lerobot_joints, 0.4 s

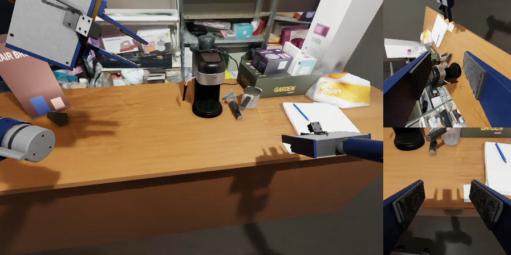R joints -77 59 112 -145 44 106 12, 534 -367 134, 79 8 -61, 10 -99 0, 60. L joints -165 -100 104 -105 -59 117 73, 498 91 431, 30 -75 -59, -38 47 -80, 41. Torso joints 548. Base. Head -2 42. Camera 118 -2 557, 75 -4 -66, -5 -100 0
{"right_j1.pos": -76.8, "right_j2.pos": 58.8, "right_j3.pos": 111.8, "right_j4.pos": -144.7, "right_j5.pos": 44.0, "right_j6.pos": 105.8, "right_j7.pos": 12.2, "right_grip.pos": 69, "left_j1.pos": -165.3, "left_j2.pos": -99.7, "left_j3.pos": 103.9, "left_j4.pos": -104.8, "left_j5.pos": -58.7, "left_j6.pos": 116.8, "left_j7.pos": 72.9, "left_grip.pos": 48, "t1.pos": 547.8, "forward.pos": 0.0, "left.pos": 0.0, "turn_left.pos": 0.0, "pan.pos": -2.0, "tilt.pos": 41.9}

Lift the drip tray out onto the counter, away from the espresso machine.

{"right_j1.pos": -76.8, "right_j2.pos": 58.8, "right_j3.pos": 111.8, "right_j4.pos": -144.7, "right_j5.pos": 44.0, "right_j6.pos": 105.8, "right_j7.pos": 12.2, "right_grip.pos": 70, "left_j1.pos": -165.3, "left_j2.pos": -99.7, "left_j3.pos": 103.9, "left_j4.pos": -104.8, "left_j5.pos": -58.7, "left_j6.pos": 116.9, "left_j7.pos": 72.9, "left_grip.pos": 46, "t1.pos": 547.8, "forward.pos": 19.7, "left.pos": 1.2, "turn_left.pos": 0.0, "pan.pos": -2.0, "tilt.pos": 41.9}
